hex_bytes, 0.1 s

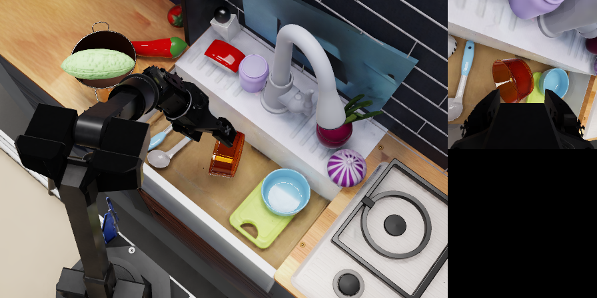R -17 832 332, 48 87 -9, 81 -48 -34, 56. Camera 861, 0 94 35, 100 0 0

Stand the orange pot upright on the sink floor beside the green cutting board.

7F87E581C73F7F3799000
